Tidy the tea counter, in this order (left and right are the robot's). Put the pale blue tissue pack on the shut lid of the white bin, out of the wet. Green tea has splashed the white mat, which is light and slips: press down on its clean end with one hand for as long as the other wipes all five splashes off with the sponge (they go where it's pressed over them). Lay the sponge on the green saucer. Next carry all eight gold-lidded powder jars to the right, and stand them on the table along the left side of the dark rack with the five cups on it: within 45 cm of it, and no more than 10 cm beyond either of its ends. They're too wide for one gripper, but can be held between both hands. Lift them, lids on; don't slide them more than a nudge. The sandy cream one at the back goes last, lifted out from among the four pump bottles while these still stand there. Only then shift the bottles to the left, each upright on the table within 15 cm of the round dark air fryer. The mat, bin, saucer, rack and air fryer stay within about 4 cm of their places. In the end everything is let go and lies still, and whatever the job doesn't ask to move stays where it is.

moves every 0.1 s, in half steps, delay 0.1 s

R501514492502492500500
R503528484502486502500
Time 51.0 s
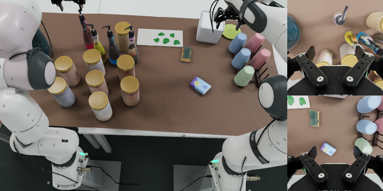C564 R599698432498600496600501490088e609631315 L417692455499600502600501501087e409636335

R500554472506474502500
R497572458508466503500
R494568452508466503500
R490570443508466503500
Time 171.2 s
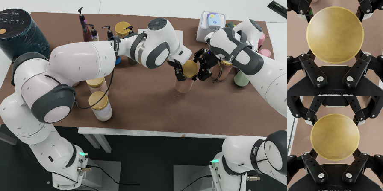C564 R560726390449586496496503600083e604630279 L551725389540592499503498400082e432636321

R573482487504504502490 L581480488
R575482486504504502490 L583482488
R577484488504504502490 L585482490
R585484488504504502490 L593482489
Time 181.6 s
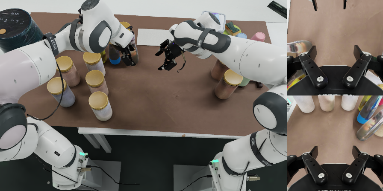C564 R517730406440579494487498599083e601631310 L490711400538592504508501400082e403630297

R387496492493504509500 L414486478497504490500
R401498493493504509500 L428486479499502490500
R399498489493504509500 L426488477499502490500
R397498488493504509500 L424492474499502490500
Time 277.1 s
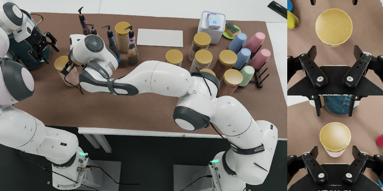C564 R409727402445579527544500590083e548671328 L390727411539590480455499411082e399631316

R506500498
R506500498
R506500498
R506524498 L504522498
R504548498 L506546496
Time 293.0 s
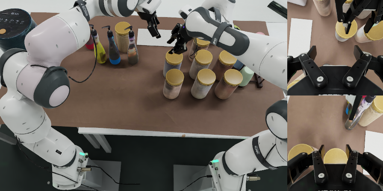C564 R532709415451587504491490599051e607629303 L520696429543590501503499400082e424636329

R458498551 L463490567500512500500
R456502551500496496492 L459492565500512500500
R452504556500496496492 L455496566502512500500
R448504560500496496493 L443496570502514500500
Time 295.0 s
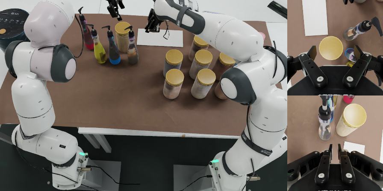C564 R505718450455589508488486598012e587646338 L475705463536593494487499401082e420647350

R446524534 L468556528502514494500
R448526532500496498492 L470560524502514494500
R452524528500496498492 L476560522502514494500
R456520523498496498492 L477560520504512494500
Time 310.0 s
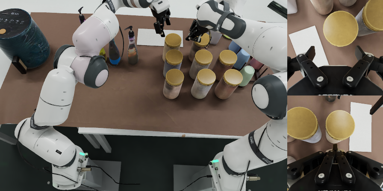C564 R559724440460591512501487599000e605633319 L533723453533593486463500407084e444670362

R504494504500500500507 L432436469500478496500
R506490504500500500506 L419430462498476494500
R506490504500500500495 L435450463498482494500
R508488503500500500507 L433454465495482492500
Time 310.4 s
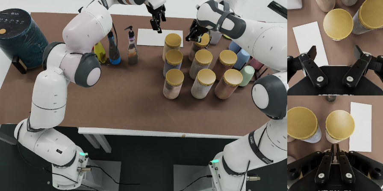C564 R559724440460591512501487599008e605633319 L526714452534593491471501404082e439660357

R510486503500500502507 L432458471495478492500
R512484503500500502507 L424452476497476490500
R512484503 L434462479497480490500
R512482501500500502509 L431458483497480490500
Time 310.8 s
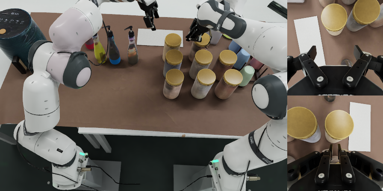C564 R559723441460591513501486599015e605633318 L517706449536593493479501402082e433651350

R512480499498500500509 L425456488497480490500
R514480499498500500508 L419452494497478490500
R512482499 L435462493497482490500
R514482497496498502508 L432462497497482490495
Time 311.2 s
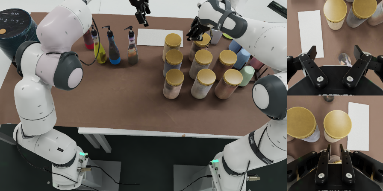C564 R560722442460591514501485599024e605633318 L507699450537593496488501401082e428645345

R516482495496498502508 L430462499497482488495
R518480495496498502508 L420458504497482488500
R516480495 L434466501497486490500
R516480495496498500508 L432466503495486490500
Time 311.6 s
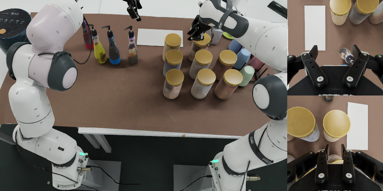C564 R561721442460590514502485599032e605632318 L497694453539592500495502400077e424642343

R516480495496498500508 L430468509495488490500
R516480495496498500508 L423464518495486490500
R516482495 L437470515497488490500
R516482495496498502509 L435468517497490488500
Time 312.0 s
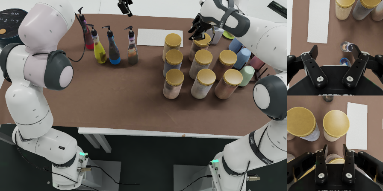C564 R562719442460590514501485599040e606632318 L486690456539592502502502400077e421641342

R518480493496498502508 L433470519497490488500
R518480493496498500508 L424468524497490488500
R516480493 L437472519499492490500
R516480493496498500509 L433478519499494490500
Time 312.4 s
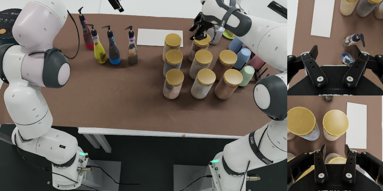C564 R563718442460590514501485599049e606632317 L475686460540592504508501400077e418641342

R516480495496498502508 L429484517499494488500
R518480495496500502508 L419486518499494488500
R518482495 L433488515501498488500
R516482493496498500509 L431492511501498490494
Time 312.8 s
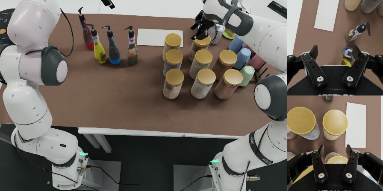C564 R564716443460590514502485599057e606632317 L464685463540591506514500401077e416641343

R515482491496498500508 L427498509503498490494
R515480491496498500508 L417502510503496488495
R516482493 L432502505501498488500
R516482493496498502509 L428510499501498488500
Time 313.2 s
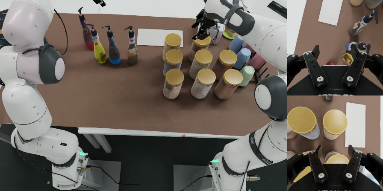C564 R565715442460591514501485599066e606632316 L453685466540591508518500402071e413641343

R517480491496498502508 L425516496501498488500
R517480491496498502508 L417520496501496488500
R515482491 L433516493503498490500
R513482491498498500507 L431518491503498490500
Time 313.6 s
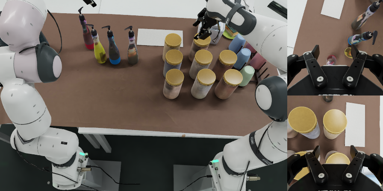C564 R566713442460590514502486599074e607632316 L441688468540591508522499402071e410641343

R513482491498498500507 L431522487505498488500
R515482491496498500506 L421526488505496488500
R513484489 L435520489505498488500
R515484491496498502507 L437520487505498488500
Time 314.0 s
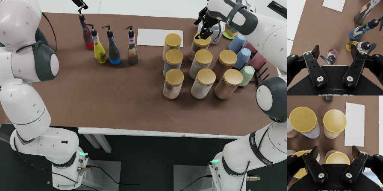C564 R567712442460591514501485599081e607632315 L430692468540591508524498403071e408641343

R513486491496498502507 L443520488507498489500
R513486491496498502507 L447520488507498489500
R511486491 L451518488507498489500
R511486491 L459512489507498489500
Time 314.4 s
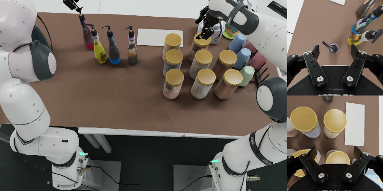C564 R567711442460591514502486599088e607632315 L421696468541591509526498404071e406640343

R509488491 L473506490509498489500
R509488491 L479504490509500489500
R509488491 L481504489509500489500
R509488491 L481504489507500489500
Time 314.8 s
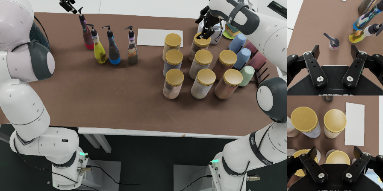C564 R568711442460591514502486599088e607631315 L417698467541591509528498404071e405640342

R510488493 L479504490507500489500
R506492496 L479504490507500489500
R502496498 L479504492509500489500
L483502491509500489500
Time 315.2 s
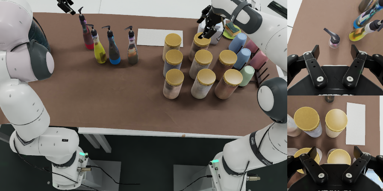C564 R569709441459591512502487599088e608631314 L414700467541591509528497404071e405640342

L489500493509500489500
L495496492509500489500
L497494492509502489500
L497494490507502489500
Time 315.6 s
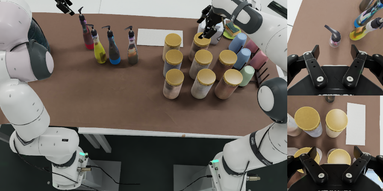C564 R569709441459591512501487599088e608631314 L413700467541591510529497404071e404640342

L497494490507502489500
L495498490506500494500
L497502490
L501504492
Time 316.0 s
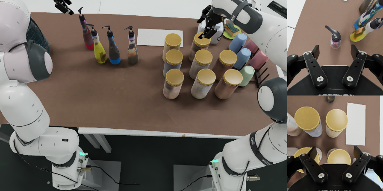C564 R569709441459591512501487599088e608631314 L412699467544589512528499404071e404639340

L504504496
L502504500
L502502504
L502502506
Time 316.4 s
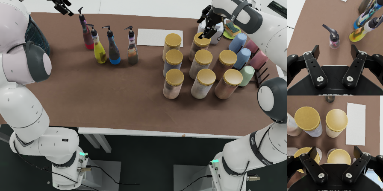C564 R569709441459591512501487599088e608631314 L412699465545588513528499404071e404638339

L502500506
L502500506
L500500506
L500500504
L498500504
L498500504
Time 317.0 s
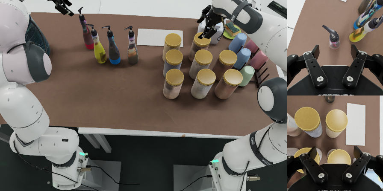C564 R569709441459590512501487599088e608631314 L412699465545588513528500404071e404638339

L505514508
L513528509
L523552512
L529566512
L529564510
L527558506
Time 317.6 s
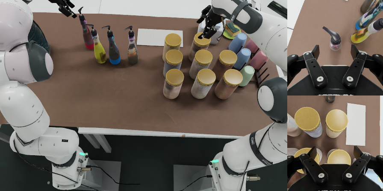C564 R569709441459590512501487599088e608631314 L415705467544589513528500404071e405639340

L522546504
L518538503
L516532501
L512524499
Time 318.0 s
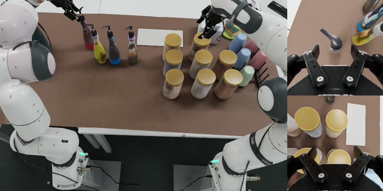C564 R569709441459590512501487599088e608631314 L418712469544589513529499404071e406640342

L512520499
L512520501
L514522501
L514524501
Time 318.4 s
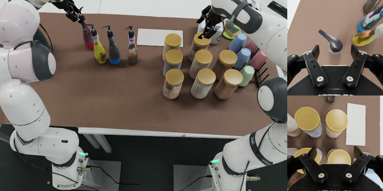C564 R569709441459590512501487599088e608631314 L419714469544589513529499404071e406640342

L512524501
L510518501
L508512499
L506508500
